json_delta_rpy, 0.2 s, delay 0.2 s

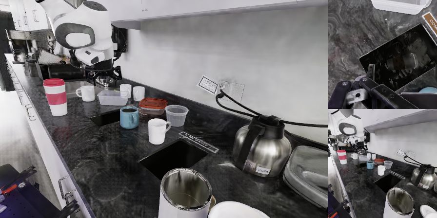R 538 109 178, 36 36 -86, 70 -71 0, 88. Camera 36 -500 364, 81 46 -36, 51 -86 6

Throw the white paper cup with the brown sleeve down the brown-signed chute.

{}
